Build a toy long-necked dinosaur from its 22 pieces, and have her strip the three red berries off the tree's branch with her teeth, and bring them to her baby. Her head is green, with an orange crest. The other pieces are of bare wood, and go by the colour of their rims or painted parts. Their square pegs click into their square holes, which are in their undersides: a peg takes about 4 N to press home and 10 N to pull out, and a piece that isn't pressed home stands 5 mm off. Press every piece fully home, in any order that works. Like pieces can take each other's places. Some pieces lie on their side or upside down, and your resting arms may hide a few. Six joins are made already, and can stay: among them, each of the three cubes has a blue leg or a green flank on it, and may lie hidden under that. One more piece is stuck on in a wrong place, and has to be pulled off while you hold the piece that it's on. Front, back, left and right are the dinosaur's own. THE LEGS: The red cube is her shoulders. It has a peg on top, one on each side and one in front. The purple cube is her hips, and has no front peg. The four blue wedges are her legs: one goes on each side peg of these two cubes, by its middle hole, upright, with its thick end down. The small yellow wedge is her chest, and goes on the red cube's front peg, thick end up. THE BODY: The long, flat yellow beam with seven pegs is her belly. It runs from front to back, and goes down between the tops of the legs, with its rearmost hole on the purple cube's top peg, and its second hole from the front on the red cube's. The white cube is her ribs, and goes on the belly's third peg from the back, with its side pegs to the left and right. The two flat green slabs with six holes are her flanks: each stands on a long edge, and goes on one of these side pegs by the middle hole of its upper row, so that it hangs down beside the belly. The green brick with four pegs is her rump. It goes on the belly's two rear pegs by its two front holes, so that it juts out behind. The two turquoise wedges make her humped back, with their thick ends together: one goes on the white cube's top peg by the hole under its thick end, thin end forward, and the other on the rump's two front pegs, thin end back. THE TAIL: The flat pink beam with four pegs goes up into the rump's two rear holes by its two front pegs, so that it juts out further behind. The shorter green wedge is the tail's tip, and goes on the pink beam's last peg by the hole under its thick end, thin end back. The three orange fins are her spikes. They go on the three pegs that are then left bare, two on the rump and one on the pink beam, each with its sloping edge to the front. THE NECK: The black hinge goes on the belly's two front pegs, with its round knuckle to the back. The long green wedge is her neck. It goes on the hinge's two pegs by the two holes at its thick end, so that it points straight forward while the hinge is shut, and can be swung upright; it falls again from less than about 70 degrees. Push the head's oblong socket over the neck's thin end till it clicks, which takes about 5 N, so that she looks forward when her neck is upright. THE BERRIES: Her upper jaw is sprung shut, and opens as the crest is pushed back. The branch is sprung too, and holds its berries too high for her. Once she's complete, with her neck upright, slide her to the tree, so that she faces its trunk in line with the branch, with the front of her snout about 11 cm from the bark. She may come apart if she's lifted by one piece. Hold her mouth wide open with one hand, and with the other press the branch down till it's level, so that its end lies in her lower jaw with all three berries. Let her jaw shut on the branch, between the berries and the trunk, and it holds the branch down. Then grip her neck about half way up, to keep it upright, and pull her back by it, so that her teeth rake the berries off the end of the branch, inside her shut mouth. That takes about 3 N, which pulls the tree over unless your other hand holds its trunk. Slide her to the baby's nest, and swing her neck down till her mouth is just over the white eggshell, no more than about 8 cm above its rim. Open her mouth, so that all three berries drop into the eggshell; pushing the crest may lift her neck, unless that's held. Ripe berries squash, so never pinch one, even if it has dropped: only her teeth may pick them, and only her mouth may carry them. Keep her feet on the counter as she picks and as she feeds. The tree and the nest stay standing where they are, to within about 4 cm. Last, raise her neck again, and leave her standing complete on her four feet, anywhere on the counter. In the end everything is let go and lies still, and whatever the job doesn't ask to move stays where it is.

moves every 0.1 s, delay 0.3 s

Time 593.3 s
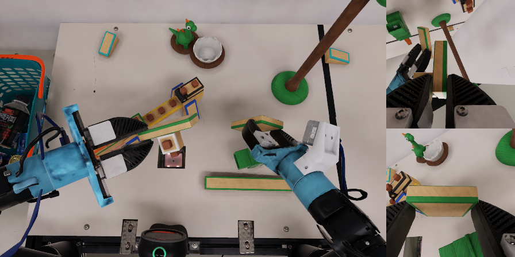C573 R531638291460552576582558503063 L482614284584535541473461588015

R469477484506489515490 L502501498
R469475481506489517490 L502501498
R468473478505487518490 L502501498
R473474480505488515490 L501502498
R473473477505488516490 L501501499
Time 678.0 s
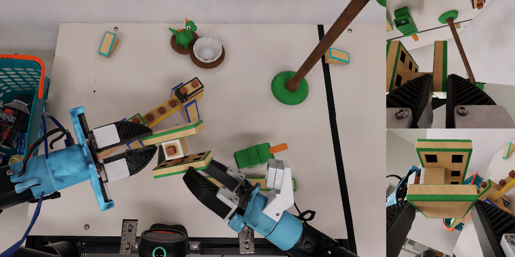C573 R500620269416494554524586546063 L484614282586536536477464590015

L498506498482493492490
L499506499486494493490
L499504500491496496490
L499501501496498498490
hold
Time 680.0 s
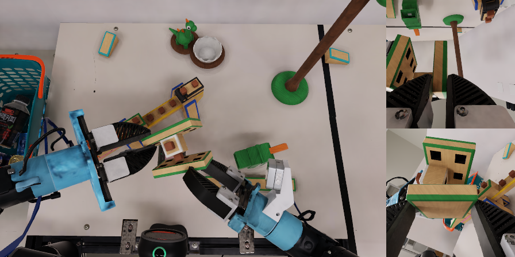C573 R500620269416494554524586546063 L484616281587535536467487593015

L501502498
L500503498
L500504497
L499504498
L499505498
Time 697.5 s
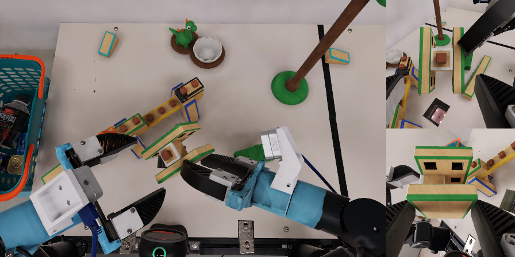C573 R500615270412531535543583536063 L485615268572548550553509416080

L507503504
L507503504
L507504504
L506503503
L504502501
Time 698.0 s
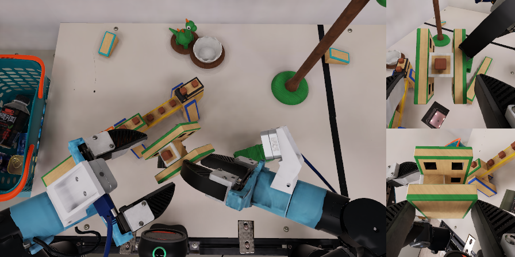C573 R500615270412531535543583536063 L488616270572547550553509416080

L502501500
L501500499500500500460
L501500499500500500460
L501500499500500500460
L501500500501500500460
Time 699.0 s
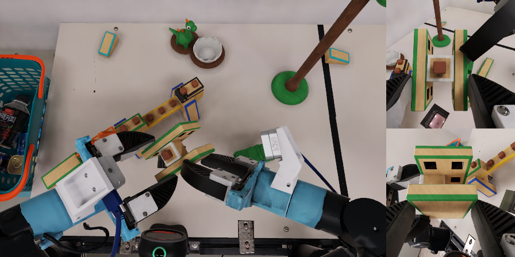C573 R500615270412531535543583536063 L489617271572547551554509416063

hold
R500500500500500500517
R500500500500500500517
R500500500500500500514
L501497501
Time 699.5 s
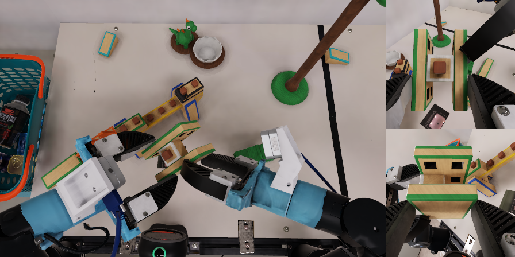C573 R500615270412531536544583536064 L489617271572547551554509416063

R501502499 L501496501
R501502499 L501496501
R500502499 L501496501
R500502499 L501496501
R500502499 L501496501
R501502500 L500496501
R501502500 L500496501
R501502499 L501496501
R500502499 L501496501
R500502499 L500496501
R500502499 L500496501
R500502499 L501496501
R500502499 L501496501
R500502499 L501496501
R500502499 L500496501
R500502499 L500496501
R509499497 L496490510498499505490
R516497493 L491485519495498510490
R526493488 L485483527493496514490
R531491485 L482488531491496517490
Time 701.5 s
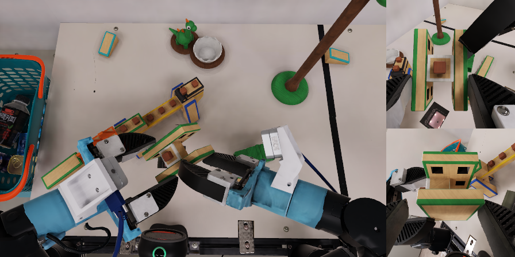C573 R501614270412530535543583535079 L489618271571549550553509416063

R522495487 L480497532490496519490
R510498491 L479505532489496520490
R503501495 L479514530489495519490
R502501498 L481518526491496517490
R502501499 L484517520493496514490
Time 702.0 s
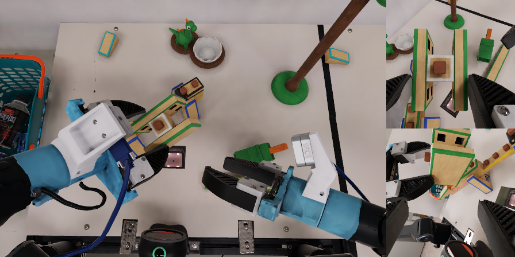C573 R510611266411530535542583535079 L482615286553571547555512418063

R502501500 L487515515494497510490
R502501500 L490513511496498507490
R502501500 L492511508497498505490
R502502500 L493508507498499504490
R502502500 L494506505498499504490
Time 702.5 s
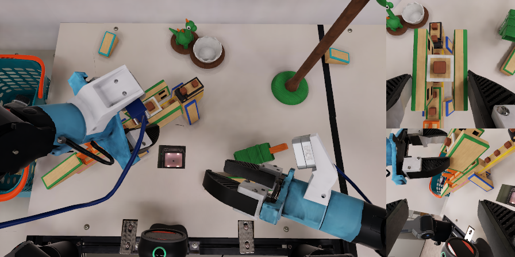C573 R510611266411530535542583536079 L477624294537584541557515419063

R501502500 L494504505498499503490
R501502500 L495504504498499503490
R502502500 L495504504499499503490
R502502501 L495504503
R501502500 L495501502499499502490
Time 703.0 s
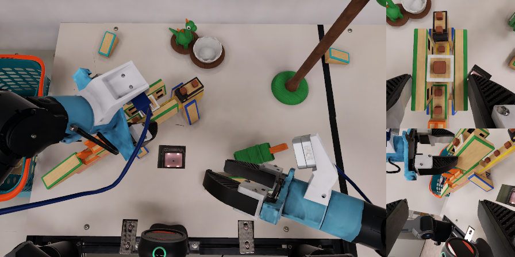C573 R510611266411530535542583535079 L475628297532587539557515419063

R501502500 L497499501
R502502500 L497499500
R502502501 L497497500
R501502500 L497496499
R501502500 L497496499
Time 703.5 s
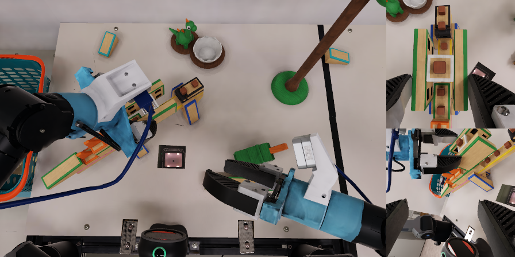C573 R510611266411530535542583535079 L474630298529588538557516419063

R502502500 L498496499
R502502501 L497496499
R502502500 L497496499
R501502500 L498497499
R501502500 L497497499
R501502500 L497496499
R502502501 L498496499
R502502501 L498497499
R502502500 L497499499
R501502500 L497502499500500499490
R501502500 L497503499
R502502500 L497503499
R502502501 L499501500
R501502500 L500500500
R501502500 L500499500
R502502500 L499500499
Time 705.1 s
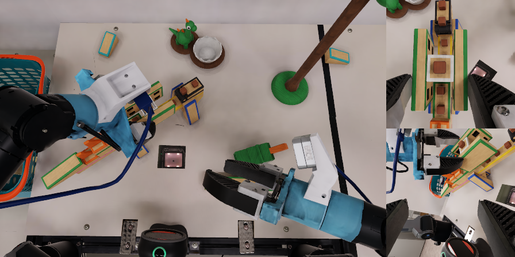C573 R510611266411530535542583535079 L473632298528588537557516419063

R502502501 L499500499
R501502500 L500500500
R501502500
R502502500 L500497500
R502502500 L499497499
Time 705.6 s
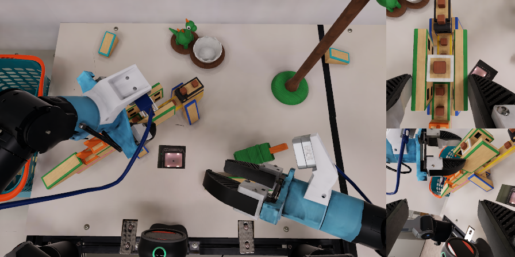C573 R510611266411530535542583535079 L473634298528588537557516419063

R501502500 L499497499
R501502500 L499496499
R501502500 L499496500
R502502501 L499496500
R502502501 L500496499
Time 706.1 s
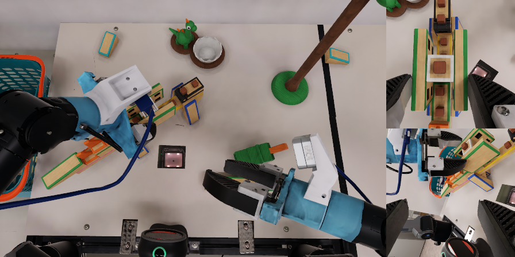C573 R510611266411530535542583535079 L473634298529588537557516419063

R502502500 L500496499
R501502500 L500496499
R501502500 L500496499
R501502500 L500496499
R502502501 L500496499
R502502501 L499496500
R502502501 L499497500
L499498500
L499498500
L500498500
L500498500
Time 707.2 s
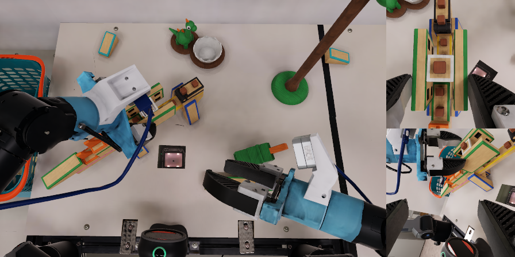C573 R510611266411530535542583536079 L473634298529588537557515419063

L500498500
L499498500
L500498500
L500498500
L500498500
L500498500
L500499500
L499500500
L499502500
L500503500
L500504500
L500503500
L499502501
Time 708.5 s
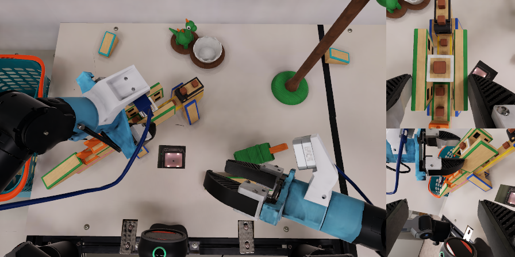C573 R510611266411531535543583536079 L473634298530588538557516419063

L499502501
L499501502
L499501502
L498501502
L499502502
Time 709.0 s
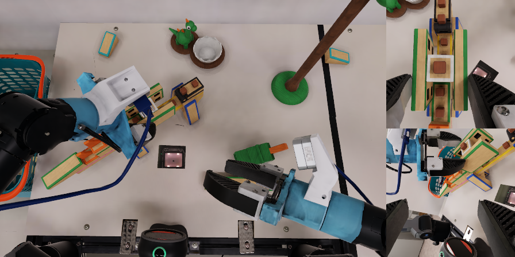C573 R510611266411531535543583536079 L473635298530588538557516419063

L499502502
L499502502498500499490
L499502503
L499503502497501498490
L499503502496501498490
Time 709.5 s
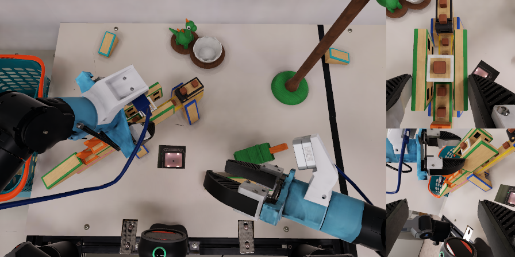C573 R510611266411531535543583536079 L473634298530587538557515419063

L499503502496501499490
L499503502496500499490
L499503502496500499490
L498503502496501499490
L498503502496501499490
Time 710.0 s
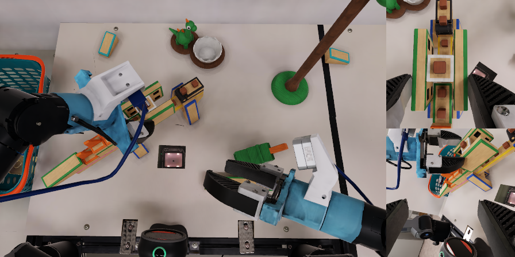C573 R510611266411531535543583536079 L473635299533587535557511419063

L498503502496501500490
L499503502496501500490
L498503502496501500490
L498503502496501499490
L498505501497501500490
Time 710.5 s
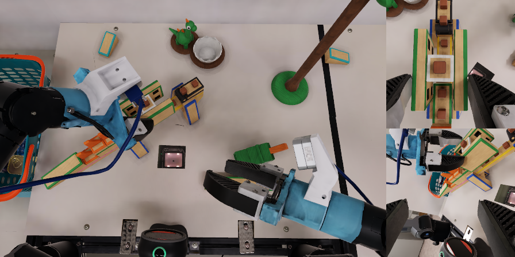C573 R510611266411531535543583536079 L472635299536588532558506419063

L499506501
L499507500
L499508500
L499507500
L499507500
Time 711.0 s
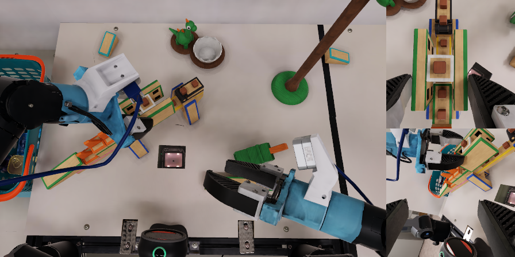C573 R510611266411531535543583536079 L472635300537588530558504418063

L499506501
L499506501
L499506501
L499506500
L499506501
L499505500
L500504500
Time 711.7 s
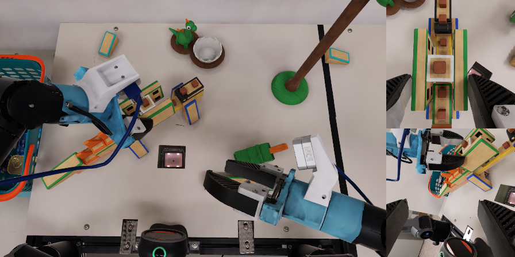C573 R510611266411531535543583536079 L472636300537588530557504418063

L500503500
L499503501
L499503501
L499503501
L499503500
L499503500
L500503500
L499503500
L499503501
L499505501
L499506500
L499508501
L499509501
L500508501
L499508501
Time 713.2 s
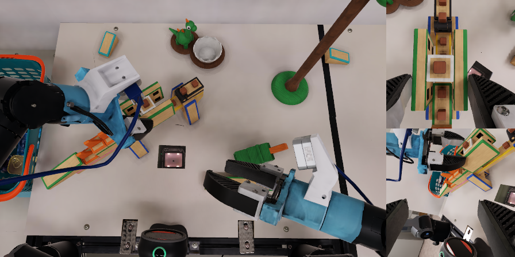C573 R510611266411531535543583536079 L472637300537588529557504418063

L499508501
L499508501
L499509501
L500508501
L500508501
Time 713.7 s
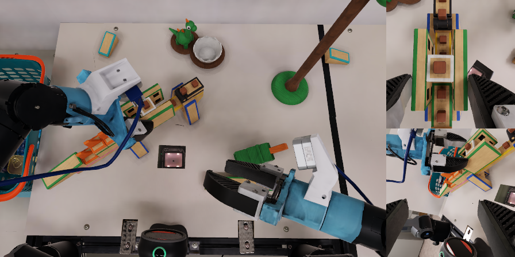C573 R510611266411531535543583536079 L472639300537588529557504418063

L500508501
L499508501
L499509501
L499509501
L499508502
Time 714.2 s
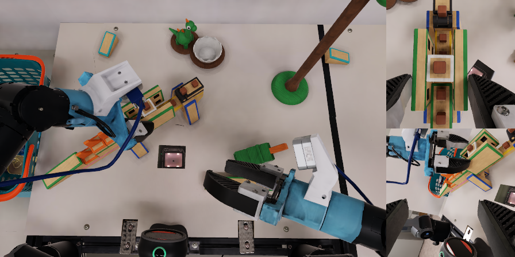C573 R510611266411531535543583536079 L472641300537588529557504418063

L499508502
L499508501
L499508501
L499509501
L499508501
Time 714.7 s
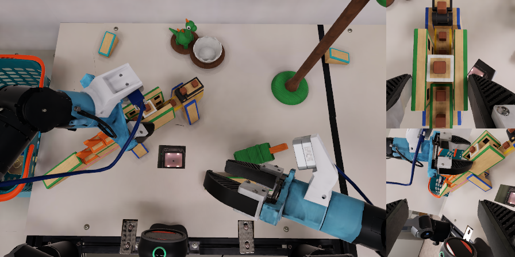C573 R510611266411531535543583536079 L472643300537588529557503418063

L498507500
L497507500
L497507500
L497506500
L497506499
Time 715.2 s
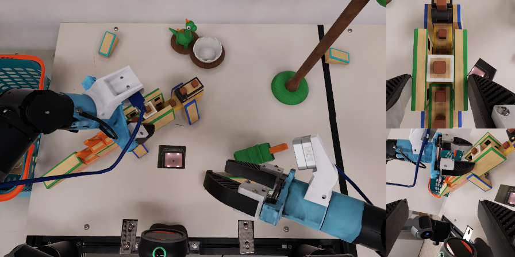C573 R510611266411531535543583536079 L472645300537588529557503418063

L497506499
L497505499
L499502499
L500501499
L500500499
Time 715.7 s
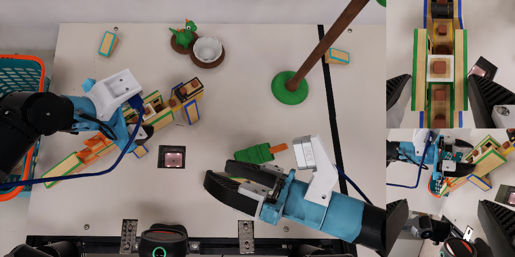C573 R510611266411531535543583536079 L471647299537588529557503418063

L501499499
hold
hold
hold
hold
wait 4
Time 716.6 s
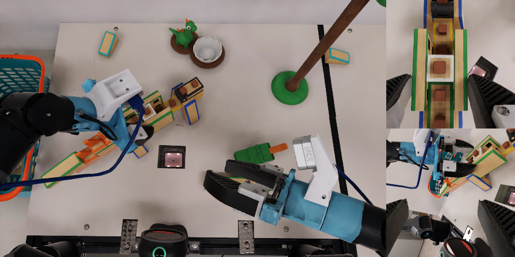C573 R510611266411531535543583536079 L471647299536589529557503418063

L499500499
L498502498
L498503498
L498504498
L498505498
L498506498
L497506497
L497505497
L498504497
L498504497
L499510498
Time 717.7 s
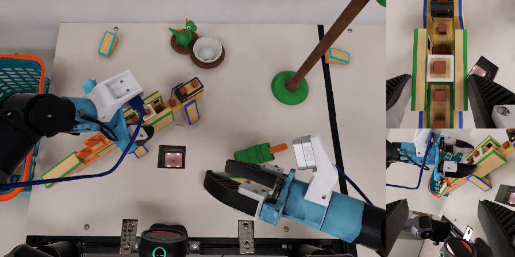C573 R510611266411531535543583536079 L471647299536588529557504418063

L500515499498500500490
L499520497496500501490
L498523494494500502490
L497524490493501502490
L496527487491501503490
L495529485491501504490
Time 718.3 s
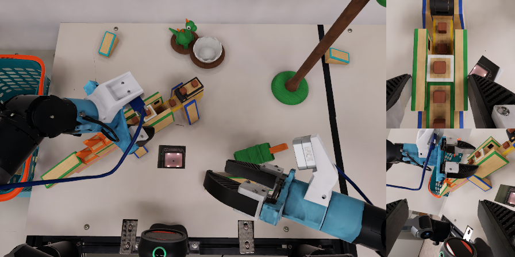C573 R510611266411531535543583536079 L471649299536588529557504418063

L495529483490501504490
L495528484490502504490
L495527484490502504490
L495527484491502504490
L495527484491502504490
L495527484490502504490
L495527484490501503490
L497515491495500502490
L499504499499500500490
L500500499500500500490
L500496500500500500490
L500497500
L500498500
L500497500
L500497500
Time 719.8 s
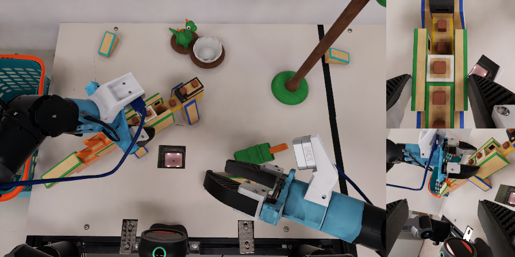C573 R510611266411531535543583536079 L471650299536589528557503418063

L500498500
L501498500
L501498500
L501497500
L501498500
L500498500
L501497500
L501498500
L501498500
L501498500
L501498500
L501498500500500499521
L500498500500500499521
L495487496500500499517
L489479491
L479475499499497500500
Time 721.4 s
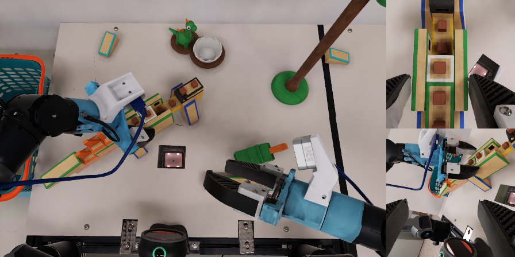C573 R510611266411531535543583536079 L471649300536589529557504418081

L470475511498493501500
L467486523498490501475
L469496528498489501475
L471505531497489501486
L481509520496493501500
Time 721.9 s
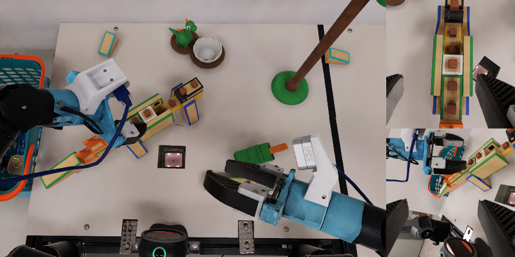C573 R510611266411531535543583536079 L464637303536587534562505422072

L482512522496492501500
L481514526496491501500
L477516532497489500500
L482514523497492500500
L483516525498492501500
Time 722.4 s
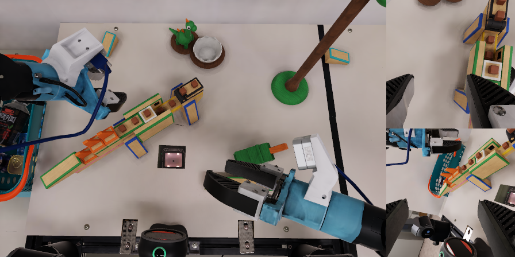C573 R510611266411531535543583536079 L455638317530588537572504431058

L483518531499491501500
L481521537499489500500
L484517527499492500500
L485519526499492500500
L485521530500491501500
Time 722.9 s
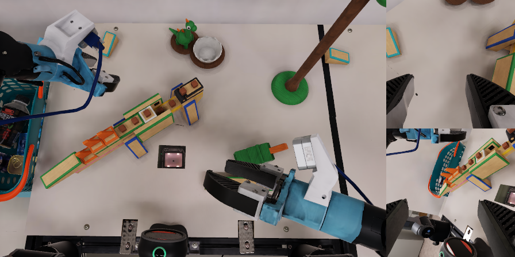C573 R510611266411531535543583536079 L450642327526588539579503439058

L484525536500490501500
L486521526499492501500
L486522525499493500500
L486523529499493500500
L486525532500492500500
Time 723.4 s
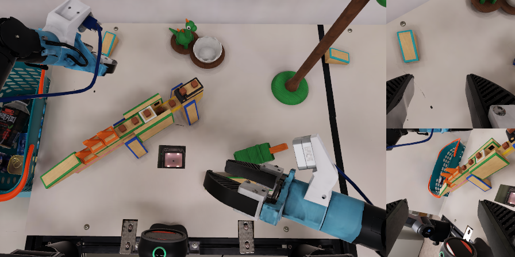C573 R510611266411531535543583536079 L444649339521589541586503449058

L488522525500493501500
L489520520500494501500
L490518518500495501500
L491516517500496500500
L491516515499496500500
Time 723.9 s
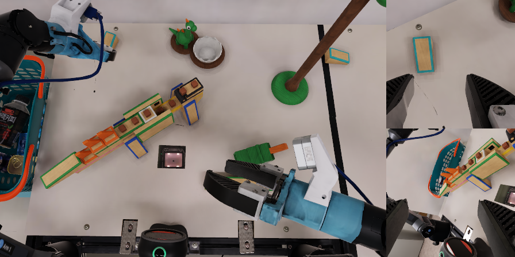C573 R510611266411531535543583536079 L441656350518589543590503456058

L492514512499496500500
L493513510499497501500
L493512508
L494512508500498501500
L494512507
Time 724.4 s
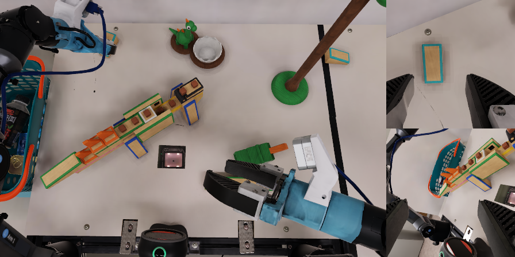C573 R510611266411531535543583536079 L440660355516589544592503460058

L494512507499497500500
L494509505
L494508503
L494507501
L495507500
